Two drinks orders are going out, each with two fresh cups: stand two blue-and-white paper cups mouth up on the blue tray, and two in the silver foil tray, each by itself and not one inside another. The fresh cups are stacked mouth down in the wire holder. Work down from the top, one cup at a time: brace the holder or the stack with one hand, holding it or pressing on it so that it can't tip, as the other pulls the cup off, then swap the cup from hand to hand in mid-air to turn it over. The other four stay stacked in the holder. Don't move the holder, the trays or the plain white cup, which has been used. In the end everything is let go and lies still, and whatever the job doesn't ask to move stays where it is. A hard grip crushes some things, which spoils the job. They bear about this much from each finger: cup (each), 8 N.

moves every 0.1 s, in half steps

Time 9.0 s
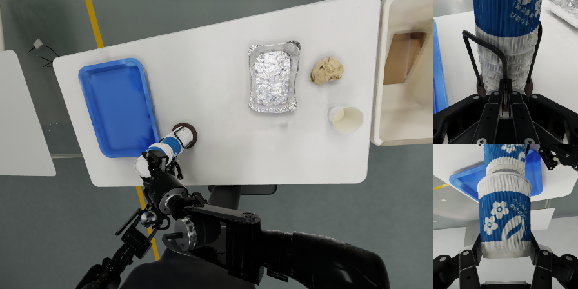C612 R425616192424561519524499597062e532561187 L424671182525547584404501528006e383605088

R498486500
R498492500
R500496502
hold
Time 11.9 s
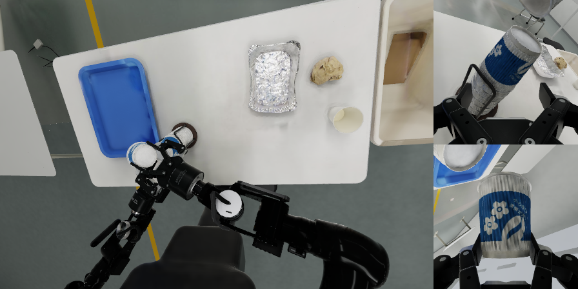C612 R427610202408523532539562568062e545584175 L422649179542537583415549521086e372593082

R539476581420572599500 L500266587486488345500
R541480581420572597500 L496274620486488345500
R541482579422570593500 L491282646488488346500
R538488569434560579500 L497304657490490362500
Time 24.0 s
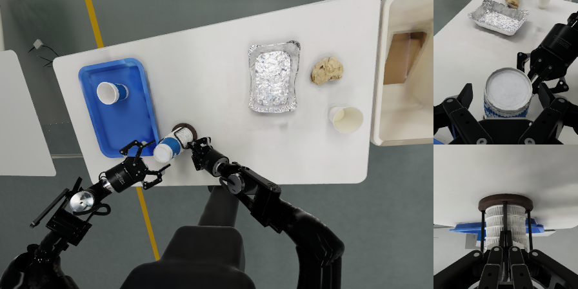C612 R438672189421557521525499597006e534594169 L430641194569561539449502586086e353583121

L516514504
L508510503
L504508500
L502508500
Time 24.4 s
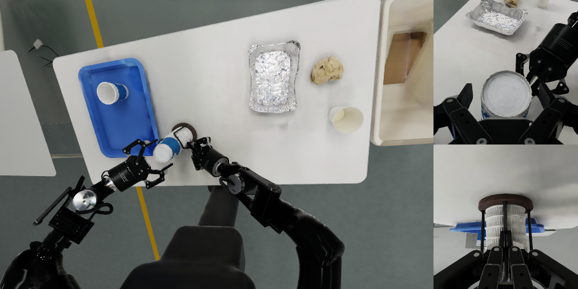C612 R438672190421557521525498597006e534595168 L431642194569562539450502587086e353584122

L500506500
L500504500
hold
hold
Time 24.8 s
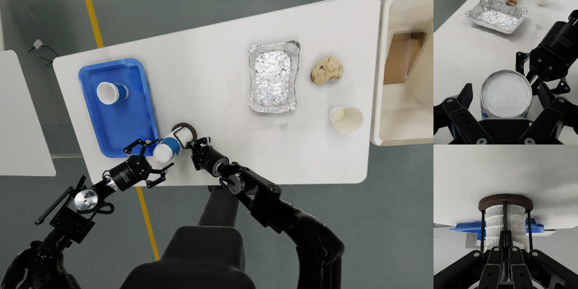C612 R438672190421557521525498597006e534595168 L431642194568562538450501587086e353585122

hold
hold
hold
hold
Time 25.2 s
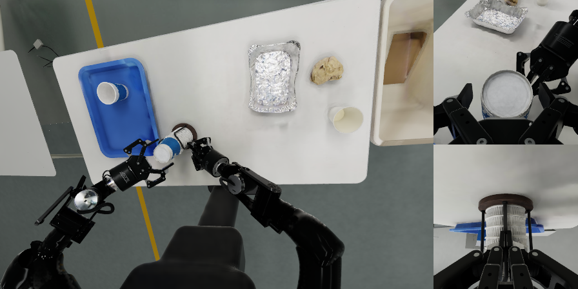C612 R438672189421557521525499597006e534595168 L431642194568563538450501587086e353585122

hold
L496498500500500498474
L494498499500500498474
L494498499500500498482
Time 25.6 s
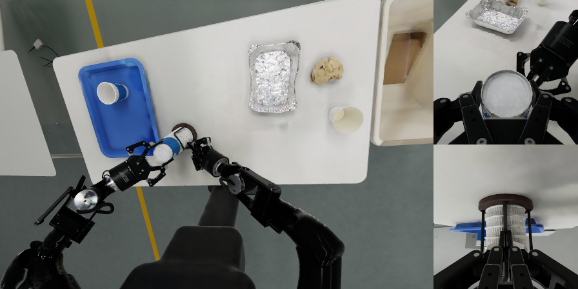C612 R438672189421557521525498597006e534594168 L431642194568562539450501587062e353584122

L496498498
L496484500
L496470500
L498438498
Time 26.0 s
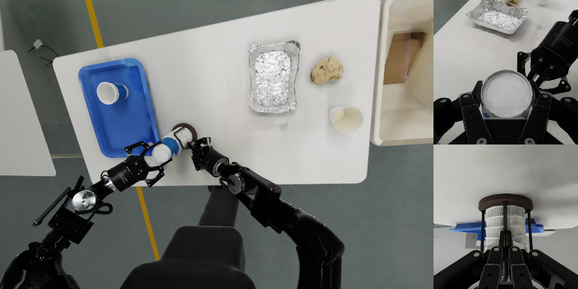C612 R438672189421557521525498597006e534594168 L430642194568562539450500587062e353584122

L500410498
L500386498
L502370498
L502382498
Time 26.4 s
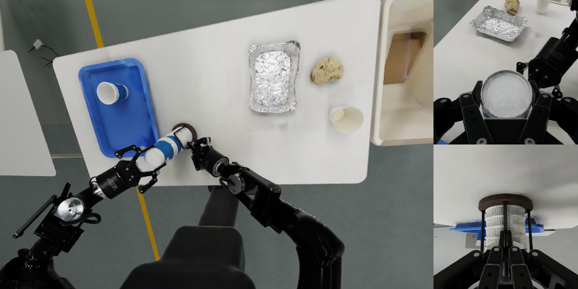C612 R438672189421557521525498597006e534594168 L430630195568562539450501586062e351578121

L504398497
L504426497e486452502
L504450497e490462503
L504468497
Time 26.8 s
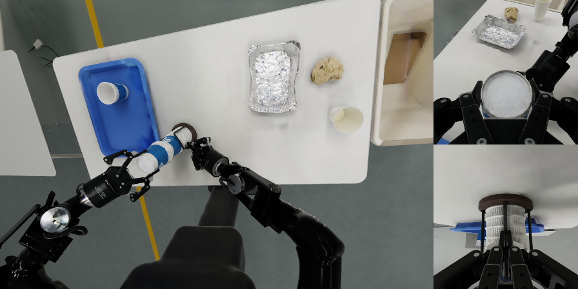C612 R438672190421557521525498597006e534594168 L430621195568562539450501587062e349573121

L502480496
L502490496
L502494496
L502496498
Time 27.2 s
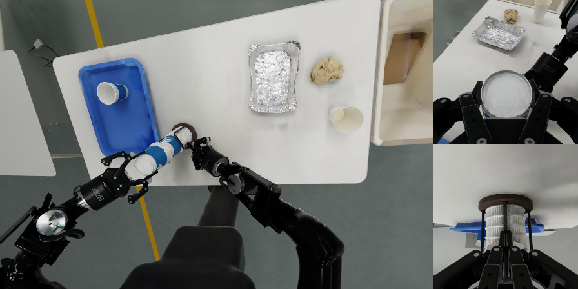C612 R438672190421557521525498597006e534594168 L430619194568562539450501587062e349571121

hold
hold
hold
hold
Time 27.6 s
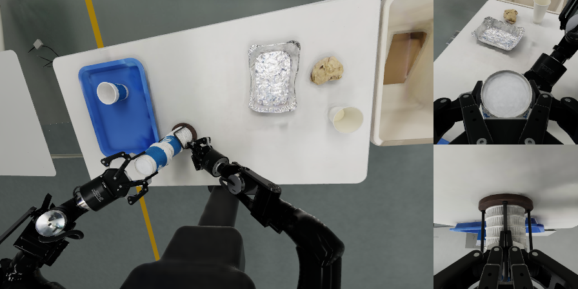C612 R438672190421557521525498597006e534594168 L430618194568562538450501587062e348570122

hold
R502500498500500500540 L503502506497494492500
R502500498500500500540 L505500511492490483500
R517486496496502503540 L511498524483476460500
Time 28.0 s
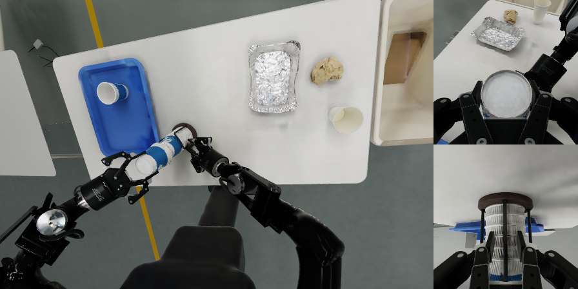C612 R438671189420557521525499597041e535594168 L431619194569561539449504586062e349572121

R529474495493504507540 L516492536473464438500
R551436494475516525540 L520490549465452419500
R567402496459526541525 L521488559459444404500
R579366497438540563510 L520488565454438394500
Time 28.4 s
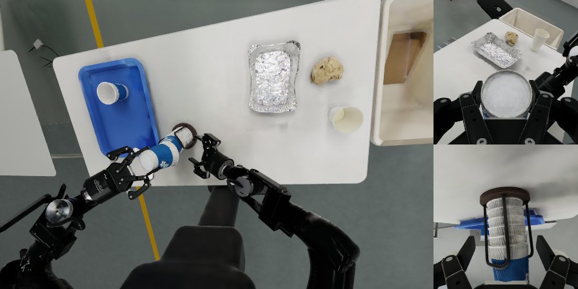C612 R442667189418554521528505596085e540593168 L433618198577548542442525577062e350577120

R588336502422550581500 L520488569451434389500
R592316509410560594500 L518488573449432385500
R592304519403566601500 L515490574447430385500
R577304543401570607500 L513492576447430383500
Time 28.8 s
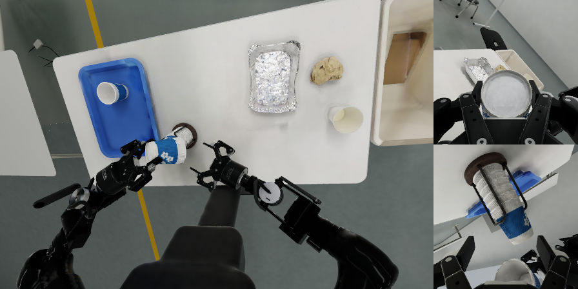C612 R452647188408531525538551577086e557592160 L437617206580520557447567551062e358591117

R564310568398572609500 L511494576446430383500
R539324599398572609500 L510496572447432385500
R520340623398572609500e492548429 L508498569447434387500
R497366629412562596500e462556447 L505500559455442404500
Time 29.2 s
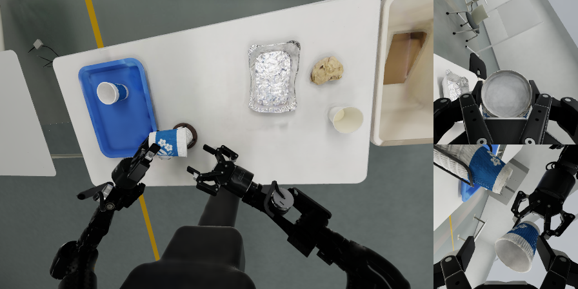C612 R456630196410509542529585544086e563593153 L439616212569501572470591528062e367603113

R477390626424552584500 L504504549461452421500
R459420610446538562500 L500506534472466444500e566544488
R446446596463526544500 L499506522480476463500
R449468576475516527500 L496506514487486476500
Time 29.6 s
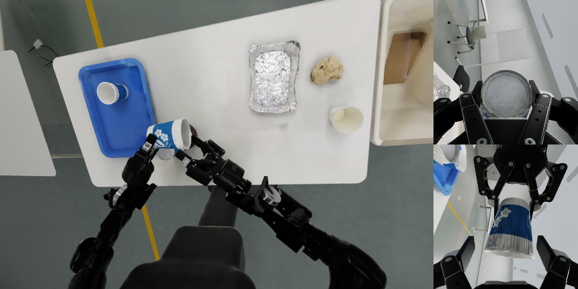C612 R452618210419496559506599514087e556600150 L440615218554493584495599511062e377610111

R451480559484510516500 L499508506492492485500
R463486542491506509500 L500506504495494491500
R473492527493502505500 L498506502497496496500
R482494516 L498504502
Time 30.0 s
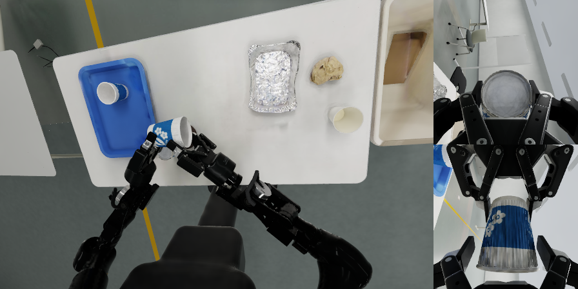C612 R448616216421495561501600510087e551601151 L440616218552493585499600509062e379611111

R489496511
R491498507
R493498505
R496500502
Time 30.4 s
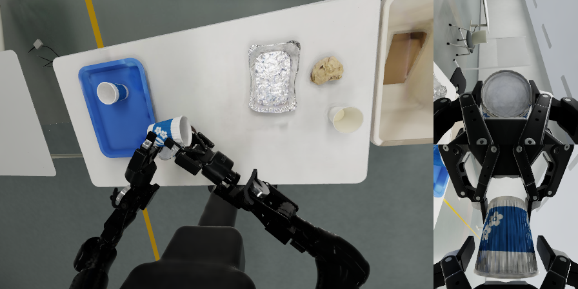C612 R447616217421495561501600509087e550602152 L440616218551493586500600508062e379611111

hold
hold
hold
hold
hold
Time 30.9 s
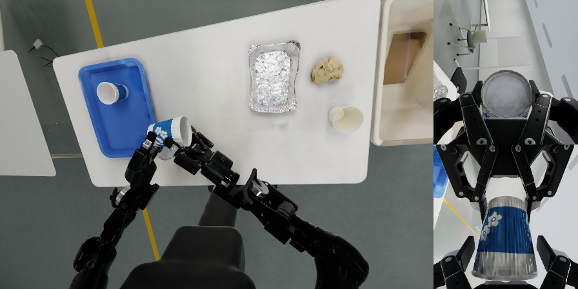C612 R447616217421495561501600508087e549602152 L440617218551494586500600508062e379611111

hold
hold
R502500500502500500482
R502500500502500500482
R502500500502500500488
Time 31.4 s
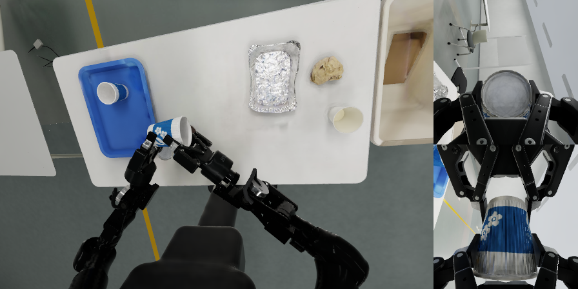C612 R447616217421495561501600509071e549602152 L440617218551493586499600508062e379611111

hold
hold
hold
hold
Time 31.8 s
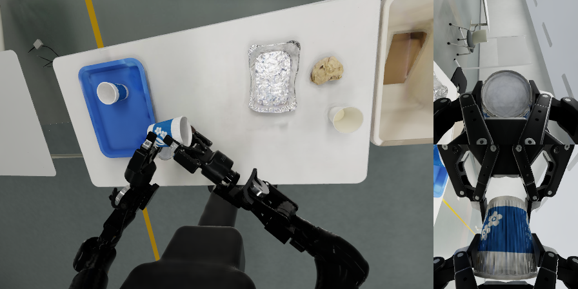C612 R447616217421495561500600509071e549602152 L440616218552493585499600508062e379611111

hold
hold
hold
L500500500498500500525
L500500500498500500525
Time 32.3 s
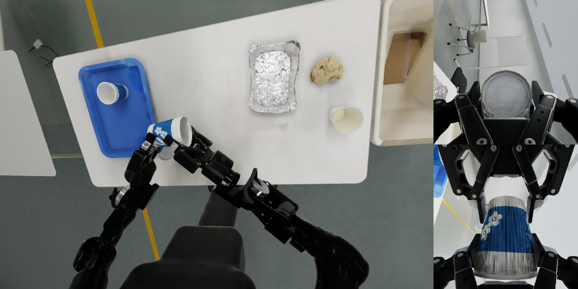C612 R447616217421494561500600510071e549602152 L440616218551494586499600508076e379611111

L500500500498500500516
hold
hold
hold
